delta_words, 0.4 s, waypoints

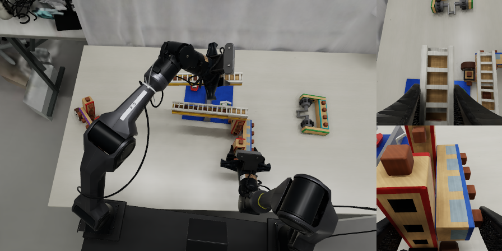R 210 875 282, 7 48 87, 100 1 -9, 74. L 126 669 448, 64 74 21, -3 30 -95, 31. Camera 950, 2 92 39, 100 -2 0

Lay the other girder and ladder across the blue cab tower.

R right 0 tipaway 0 close 40 L right 74 up 60 near 99 tipnear 2 cw 4 tipright 6 close 31
